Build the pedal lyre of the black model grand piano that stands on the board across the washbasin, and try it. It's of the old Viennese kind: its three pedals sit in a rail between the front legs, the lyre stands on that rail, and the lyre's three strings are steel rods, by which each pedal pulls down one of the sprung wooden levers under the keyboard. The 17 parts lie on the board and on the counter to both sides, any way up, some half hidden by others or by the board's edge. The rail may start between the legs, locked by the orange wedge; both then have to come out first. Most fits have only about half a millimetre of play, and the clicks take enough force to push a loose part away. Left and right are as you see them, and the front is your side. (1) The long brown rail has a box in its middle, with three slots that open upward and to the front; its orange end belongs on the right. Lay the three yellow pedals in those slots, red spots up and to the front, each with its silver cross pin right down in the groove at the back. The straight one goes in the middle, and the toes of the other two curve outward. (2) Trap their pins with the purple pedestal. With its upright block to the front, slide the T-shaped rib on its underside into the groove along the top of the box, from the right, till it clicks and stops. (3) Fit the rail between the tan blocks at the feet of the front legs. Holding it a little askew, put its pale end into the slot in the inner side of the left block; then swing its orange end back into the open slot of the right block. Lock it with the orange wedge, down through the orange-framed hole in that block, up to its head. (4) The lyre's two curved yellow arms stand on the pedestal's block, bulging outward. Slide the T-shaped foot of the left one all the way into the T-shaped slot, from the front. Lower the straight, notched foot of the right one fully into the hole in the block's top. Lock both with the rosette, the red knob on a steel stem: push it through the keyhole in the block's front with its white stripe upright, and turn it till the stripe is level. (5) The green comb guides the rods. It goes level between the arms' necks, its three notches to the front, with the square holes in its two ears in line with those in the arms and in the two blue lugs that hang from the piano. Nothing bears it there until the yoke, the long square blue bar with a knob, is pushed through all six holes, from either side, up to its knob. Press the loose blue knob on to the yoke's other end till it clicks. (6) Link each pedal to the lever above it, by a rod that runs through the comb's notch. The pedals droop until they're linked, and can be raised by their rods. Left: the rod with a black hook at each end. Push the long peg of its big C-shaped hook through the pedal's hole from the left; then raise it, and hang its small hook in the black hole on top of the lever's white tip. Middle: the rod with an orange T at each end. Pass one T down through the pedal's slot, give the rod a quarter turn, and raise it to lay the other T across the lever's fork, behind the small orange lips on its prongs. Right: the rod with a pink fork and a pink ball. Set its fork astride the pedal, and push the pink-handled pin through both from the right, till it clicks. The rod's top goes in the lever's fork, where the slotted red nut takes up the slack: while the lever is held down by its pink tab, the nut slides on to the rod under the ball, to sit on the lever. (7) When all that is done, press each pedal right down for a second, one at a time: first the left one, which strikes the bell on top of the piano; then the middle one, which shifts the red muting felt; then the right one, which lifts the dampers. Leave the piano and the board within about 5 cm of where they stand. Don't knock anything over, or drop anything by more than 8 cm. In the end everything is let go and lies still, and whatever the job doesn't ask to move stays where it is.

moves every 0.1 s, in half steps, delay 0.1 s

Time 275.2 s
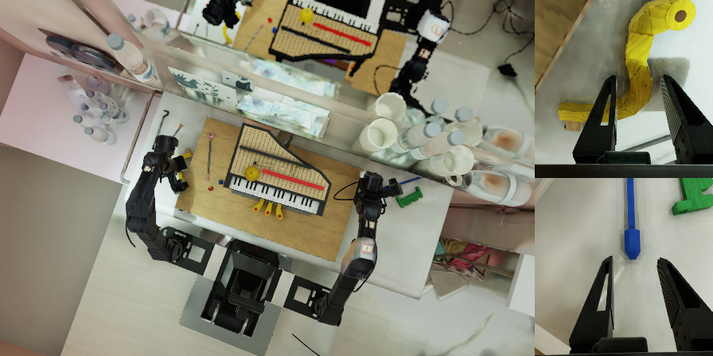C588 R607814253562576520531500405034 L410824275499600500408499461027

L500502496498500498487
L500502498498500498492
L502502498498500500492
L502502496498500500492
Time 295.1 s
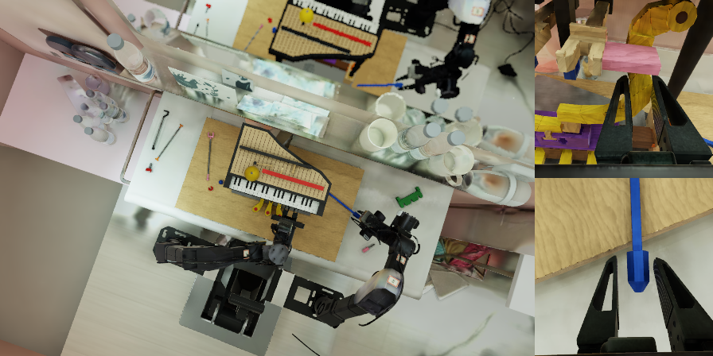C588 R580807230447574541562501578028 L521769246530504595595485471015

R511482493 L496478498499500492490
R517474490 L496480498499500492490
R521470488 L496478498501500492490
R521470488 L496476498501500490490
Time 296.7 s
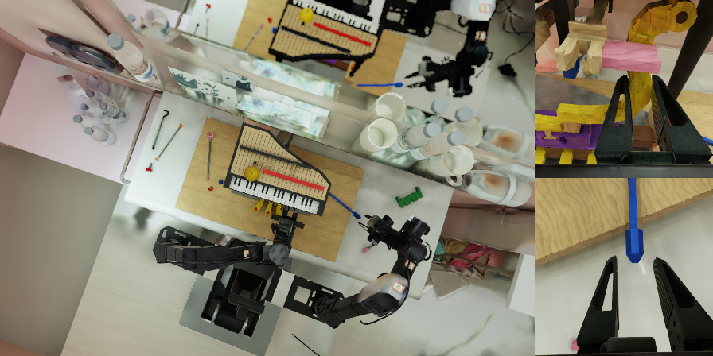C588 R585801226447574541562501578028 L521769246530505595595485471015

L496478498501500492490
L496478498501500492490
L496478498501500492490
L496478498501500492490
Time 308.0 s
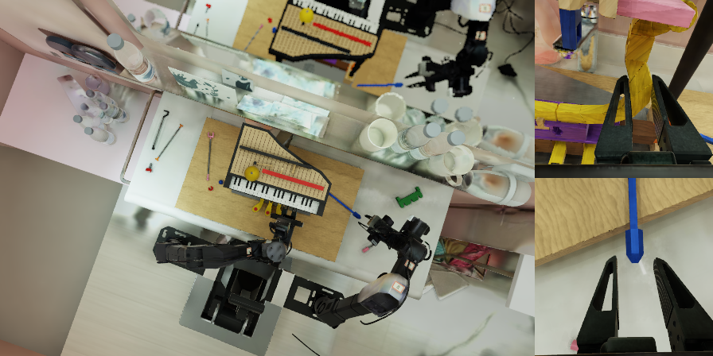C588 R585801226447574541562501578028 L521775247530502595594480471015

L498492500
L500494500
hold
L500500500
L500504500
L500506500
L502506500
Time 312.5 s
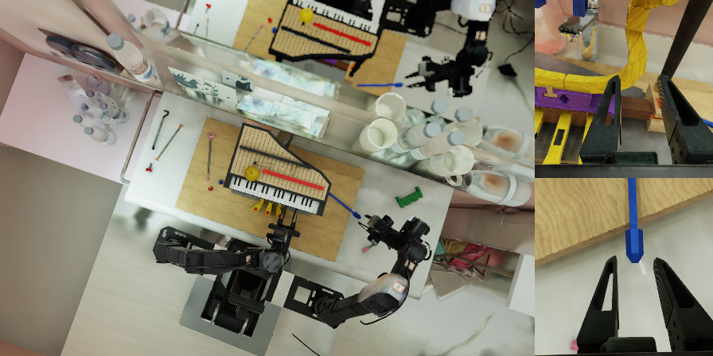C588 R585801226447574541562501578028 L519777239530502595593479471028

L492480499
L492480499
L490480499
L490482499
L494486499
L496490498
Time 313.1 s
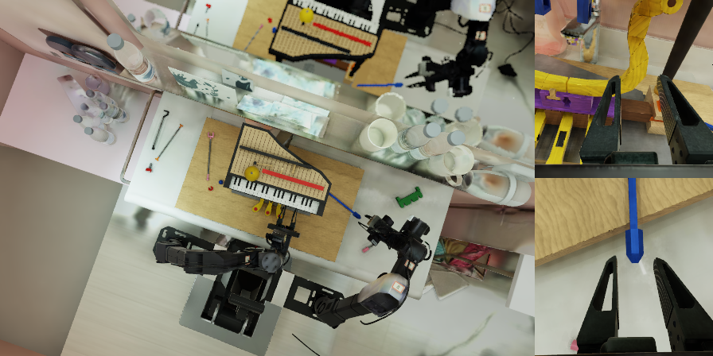C588 R585801226447574541562501578028 L519776239530502596593478471028

L496490498
L496490498
L496490498
L496490498
L496492498
L498494498
hold
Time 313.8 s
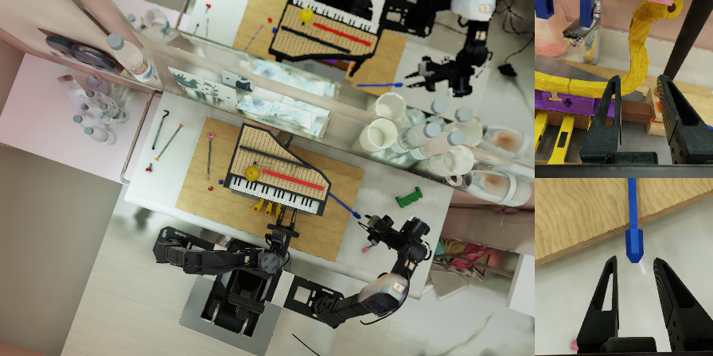C588 R585801226447574541562501578028 L518775239529501596593478472028

hold
hold
R504506504501496494521 L484500514502500502512
R511512507502492486521 L467500526504502504512
R517516508504488479511 L446502537505502505506
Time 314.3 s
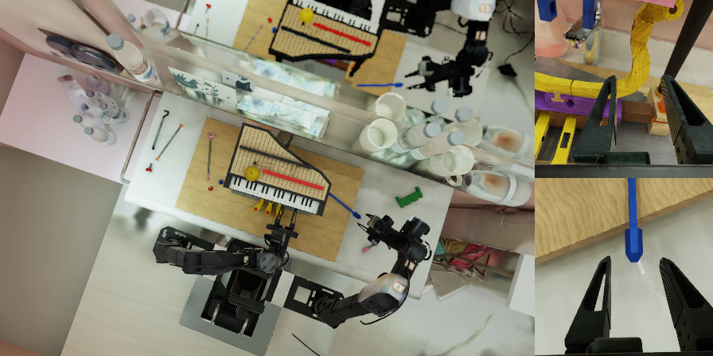C588 R586801226448575541561499579042 L517775239530501595593479470036

R519520510505486477500 L432504540505502505500
R519518510506486479500 L434504536507502505500
R521520512503486477500 L430506522505506507500
R525520511503486475500 L427512509503510508500
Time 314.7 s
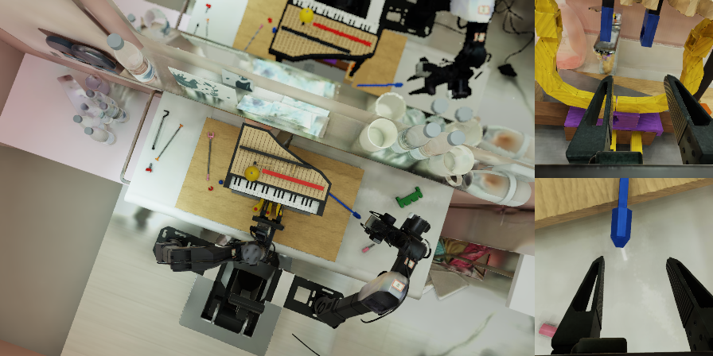C588 R590805228457581539552487585048 L505775245533498594593484467039

R520518512504486479500 L434506504503510506500
R521518512504486479500 L432506506503510508500
R526518513503484475500 L426508507501510512500
R521514510502488480500 L436506505501506510500
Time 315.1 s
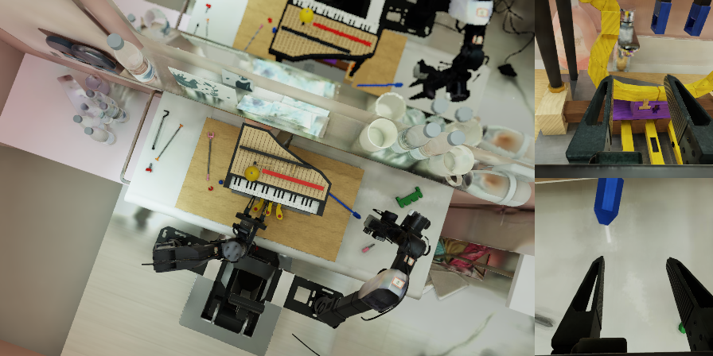C588 R595808229467587537540477589048 L492776245542498591590489458039

R519514510502488482500 L444492523501496512500
R523514511502486480500 L446484539504488516500
R523514511501486478500 L443474547506486515500
R523514511499486478500 L441474545504486516500
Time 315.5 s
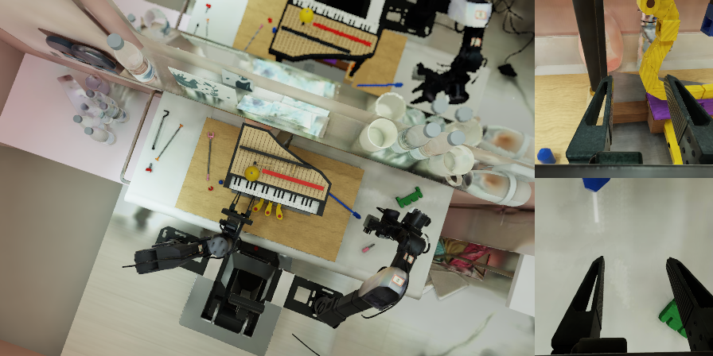C588 R601810231479591535526471592048 L480773251538500592592500462039

R523512511499484478500 L437478544502484518500
R523512511500484480500 L437474544504484518500
R526512513499486478500 L443490549502488518500
R526512513499486478500 L446508555500490520500
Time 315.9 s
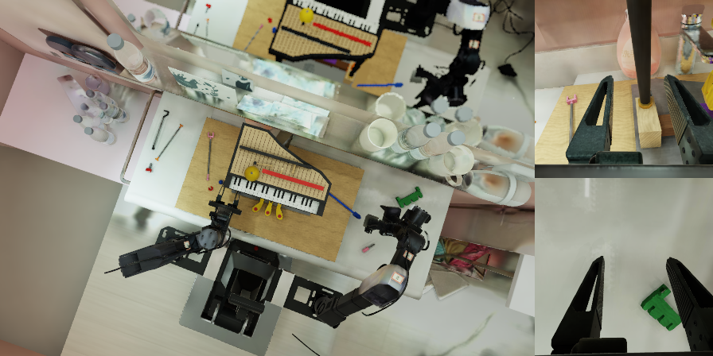C588 R606812233490594533511469594048 L468770260530502595594513470039

R524510513500486480500 L450518554499492522500
R523510511498486480500 L450524552496494519500
R525508511497486478500 L450532552494496519500
R524508513497486478500 L448538552492496521500
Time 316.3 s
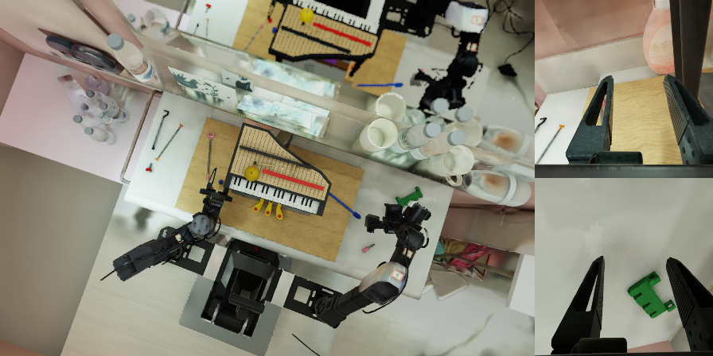C588 R611813234499595531498469595048 L461773269527507596593525472039

R513506511499492488500 L464526534495496513500
R513506509499492488500 L459526529493496511500
R523504509496488480500 L454534534489498513500
R525504511495486478500 L438540541490494515500
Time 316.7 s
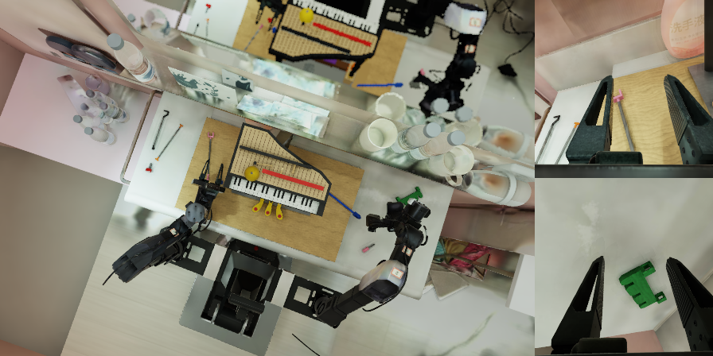C588 R615814236509595529487472595048 L453779276526514596590532471039

R513506509499490488500 L459526527493496511500
R513506509497492488500 L456528521491496509500
R521502508496488482500 L448536524489500509500
R523504511493486479500 L431542530487496512500
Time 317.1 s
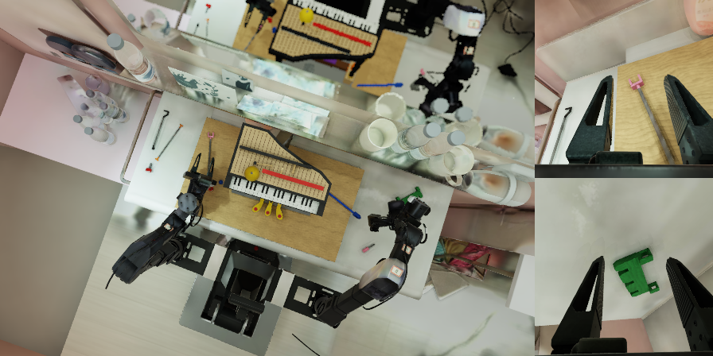C588 R620814237519594528475477594048 L443785282524521595587538469039

R515504508496492486500 L452530518491496507500
R513502511497492488500 L453528512489496505500
R521500510494488483500 L445536510487498506500
R523500511493488479500 L427542515485496508500
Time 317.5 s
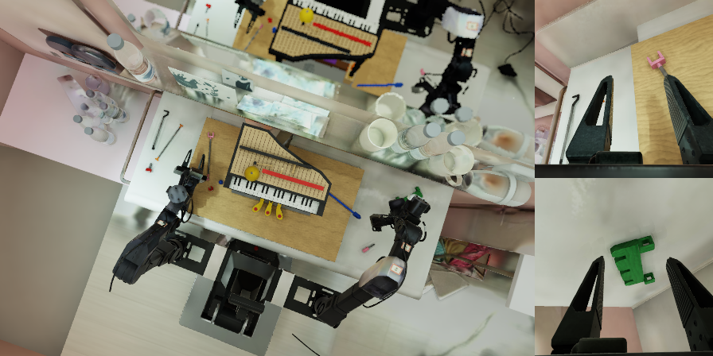C588 R623814238527593526467483593048 L435790284523528593586539467039

R513504509496492486500 L451528510491496505500
R513502509495492489500 L450528504490494501500
R519500506492490483500 L441534499486498500500
R523500509491488479500 L425542499482496502500
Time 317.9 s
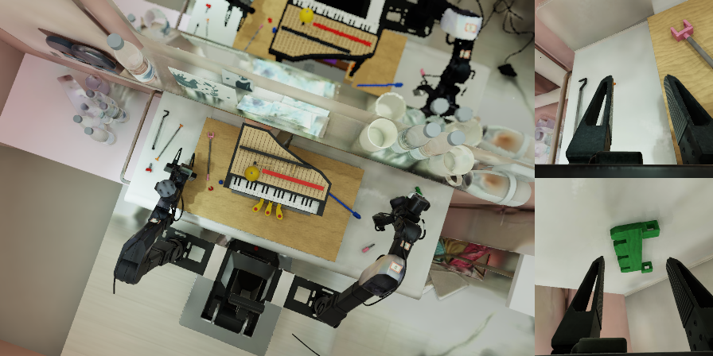C588 R627813239536590525460491591048 L425796286522535591585539465039

R513500509495492489500 L449528498488496501500
R507502505497496494500 L451524492490494497500
R509502505495496493500 L442532487487496495500
R511500505495494491500 L425536483483494496500
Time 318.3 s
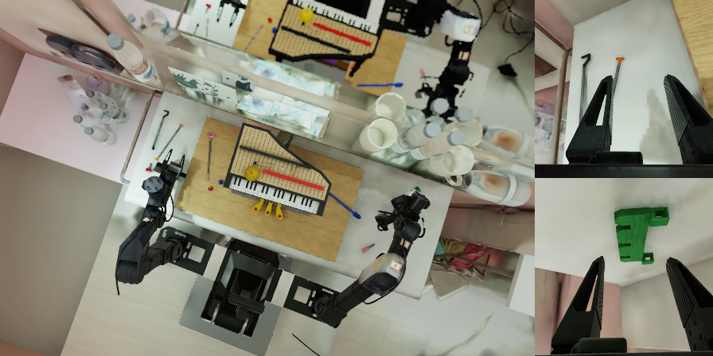C588 R630813240543588523455498589048 L415801285521543588586535462039

R505502505497496494500 L450524488490496497500
R500504504 L450520484491494493500
L445524474489496489500
L428530466487492489500
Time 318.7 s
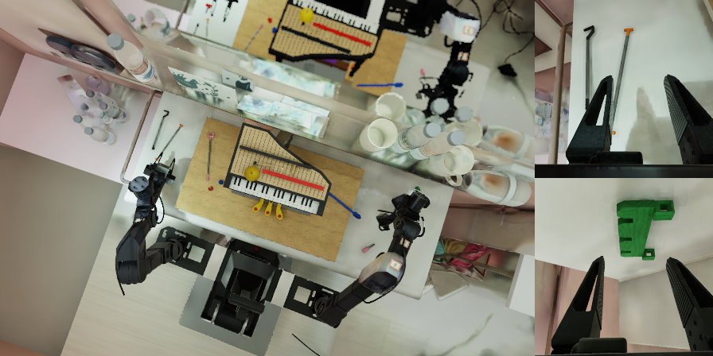C588 R631812241545586523453501588048 L404807281522549584588527461039

L453520477491494493500
L456516471493492489500
L451516461494494483500
L436520453494490481500
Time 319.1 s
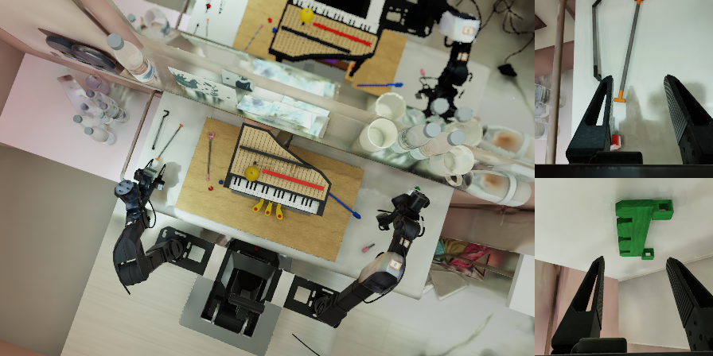C588 R631812241545586523453501588048 L396809276525551582590519461039

L458514471495492489500
L466516472495490489500
L470516469496490486500
L468518467494488487500
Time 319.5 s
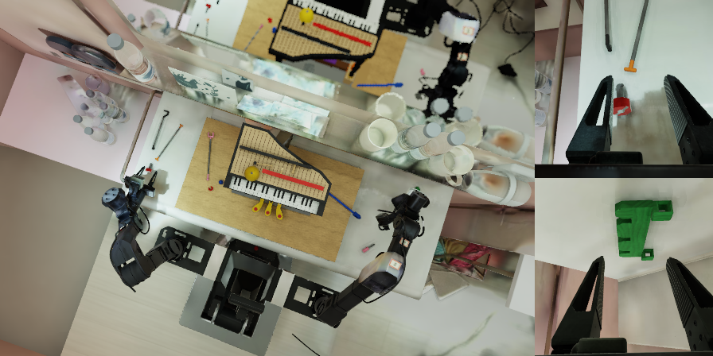C588 R631812241545586523453501588048 L388811269525550583593511465039

L475518473495490489500
L479514478497492490500
L484512484497494492500
L488510485495496495500
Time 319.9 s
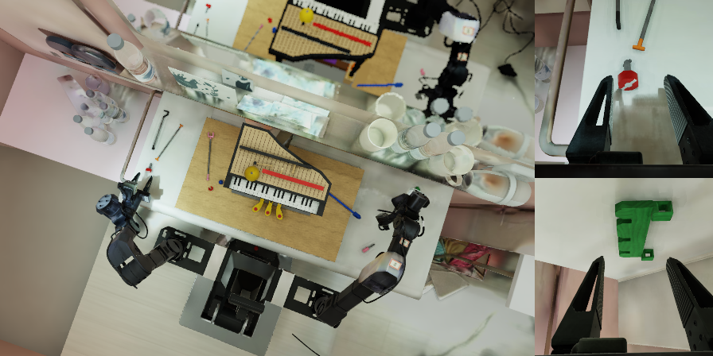C588 R631812241545586523453501588048 L384813265524550583595504470039

L490510485495496495500
L488510487497494494500
L488508487499494494500
L490510487497494494500
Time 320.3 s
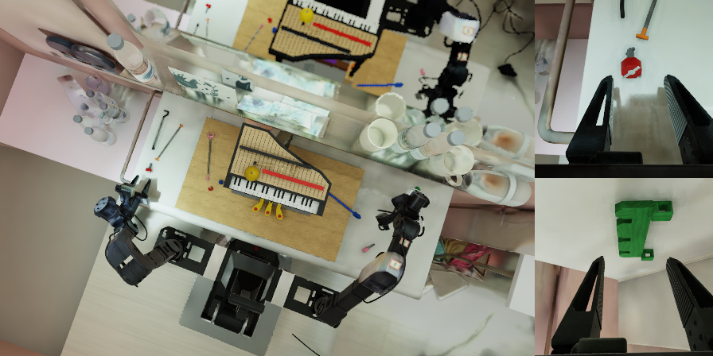C588 R631812241545586523453501588048 L382815262524550583596500473039

L491508491498496496500
L495506495
L498506496
L500504498
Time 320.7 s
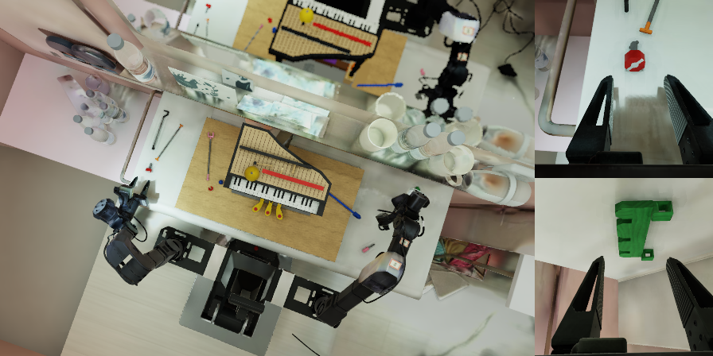C588 R631812241545586523453501588048 L381815261523550583597500474039

L500504498
L500504498
L500504498
L498504498
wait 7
L503510512
L507520523
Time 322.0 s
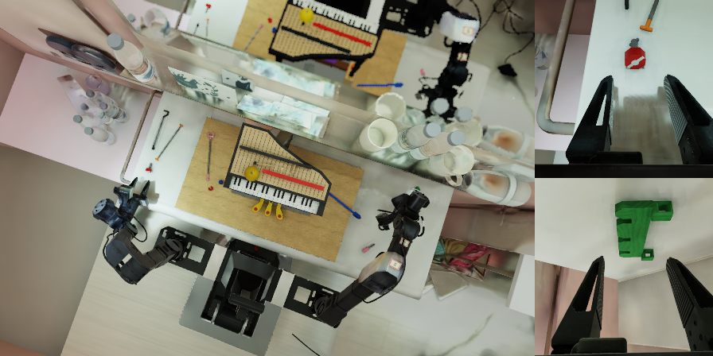C588 R631812241545586523453501588048 L381816261523550583597499475039

L511526529
L511526525
L511522521
L508514513
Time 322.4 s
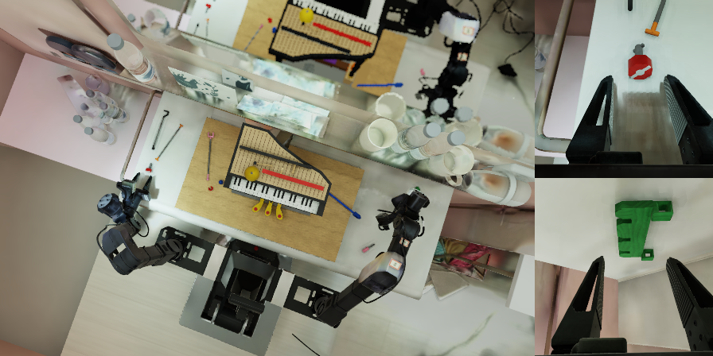C588 R631812241545586523453501588048 L382820266522550583597499475039

L507510511
L505508511
L505512511
L505510511
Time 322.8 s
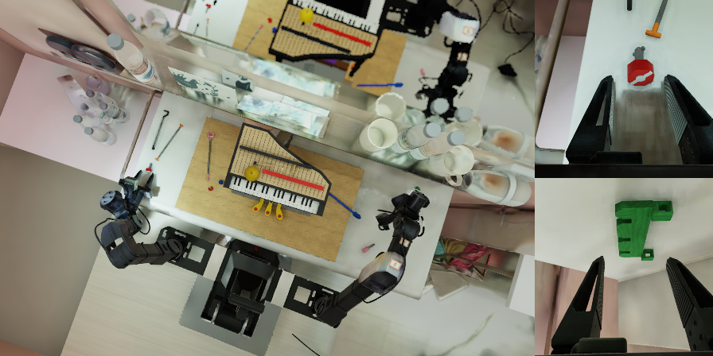C588 R631812241545586523453501588048 L382822268523550583597499474039

L507510511
L507508511
L505504507500500498471
L502502504500500498471
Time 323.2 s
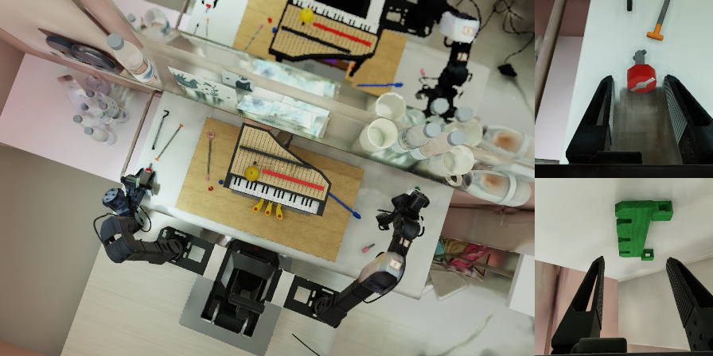C588 R631812241545586523453501588048 L383824270523551583597498475033

L502500502500500500484
L502500502500500500490
L502498502500500500490
L502498502500500500490
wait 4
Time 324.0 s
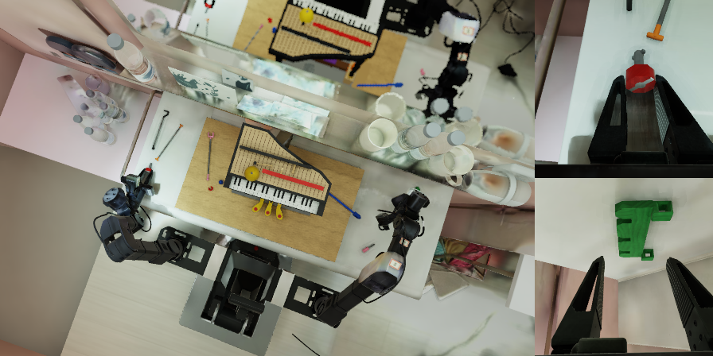C588 R631812241545586523453501588048 L383824270523551583597498475021

hold
hold
L498488500
L494476501
L505458511500500498490
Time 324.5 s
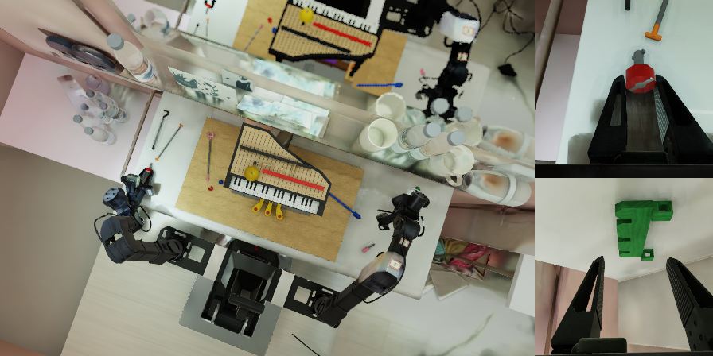C588 R631812241545586523453501588048 L384824270524552582597496475021

L517446524500500498490
L537452538498504498490
L550464545494506497490
L556472546491506495490
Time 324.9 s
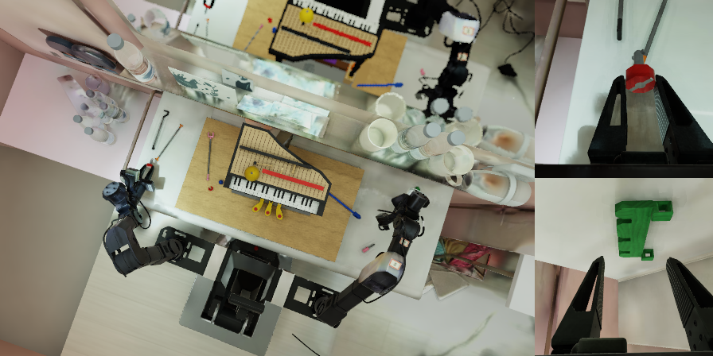C588 R631812241545586523453501588048 L388817275525554580597493475021

L559470541494504497490
L563470537496504496490
L566470535495506495490
L541478523
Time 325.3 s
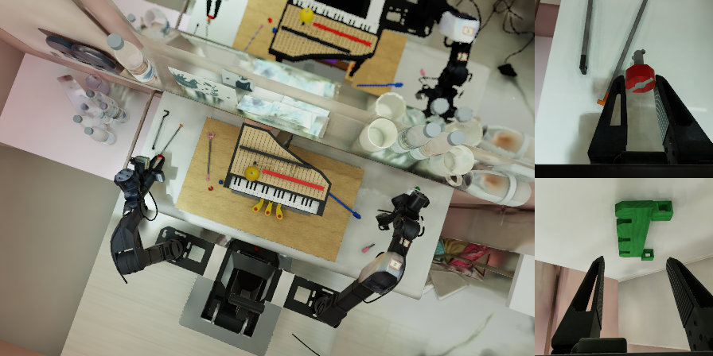C588 R631812241545586523453501588048 L400812282528559576596487475021

L542476517500504498490
L554476518496500498490
L571466522498504496490
L546472515
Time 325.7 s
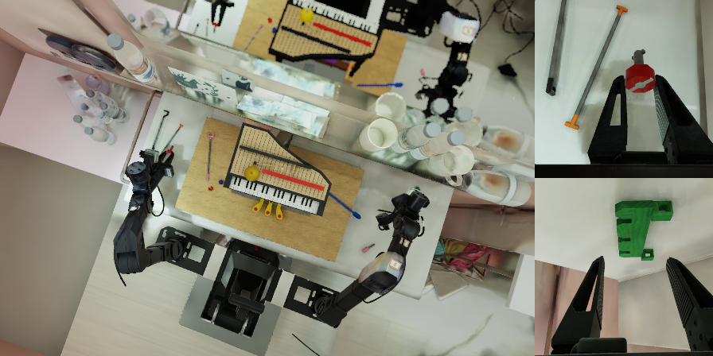C588 R631812241545586523453501588048 L409809286529561574596484475021

L545474507
L555470506498502498490
L573462508498504496490
L545470507
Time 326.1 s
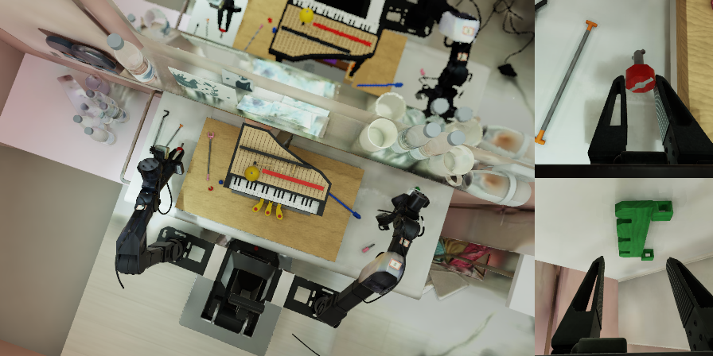C588 R631812241545586523453501588048 L421803288531562572595482475021

L546476495500504496490
L555476486497502494490
L573470483497506494490
L570472476497506494490
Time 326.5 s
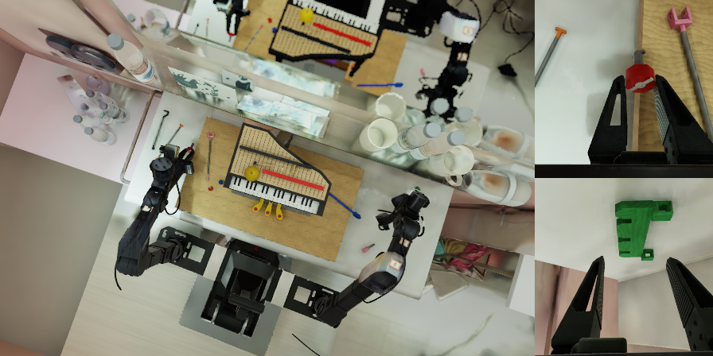C588 R631812241545586523453501588048 L432800286533563570594478475021

L567476468495506495490
L566478462496506496490
L542482479
L539480475498504496490
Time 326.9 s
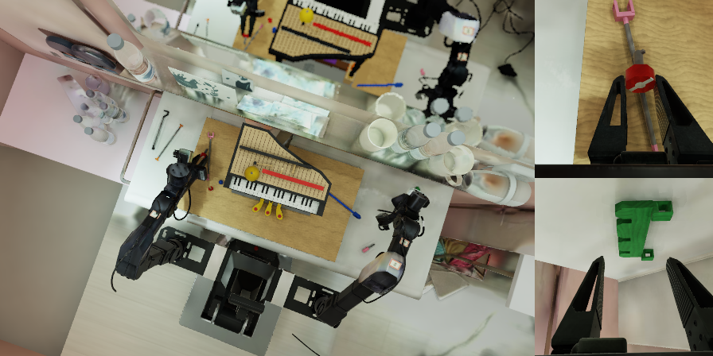C588 R631812241545586523453501588048 L443797281537565567593475473021

L546480464495502495490
L561474453497508494490
L537480472500506498490
L533480468498504498490
